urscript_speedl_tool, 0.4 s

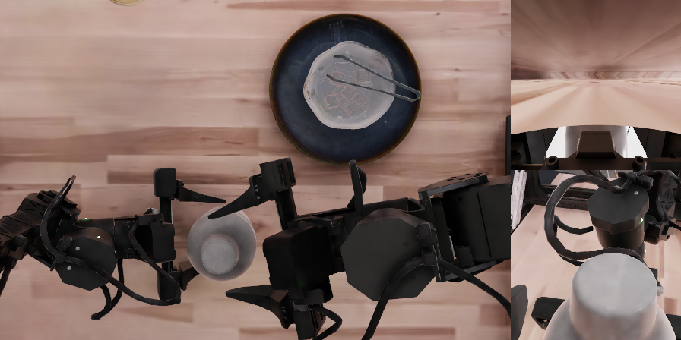R -16 501 -101, -90 38 -20, -22 1 98, 80. L -38 686 -104, 97 26 3, -3 0 100, 80. Camera 722, 2 100 -2, 100 -2 0

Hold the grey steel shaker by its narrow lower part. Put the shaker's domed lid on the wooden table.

speedl(in_tool([0.005, 0.001, 0.016, 0.00, 0.00, 0.00]), a=5) # right
rq_move(0) # right
speedl(in_tool([-0.002, 0.000, 0.014, -0.01, -0.01, -0.01]), a=5) # left
rq_move(0) # left
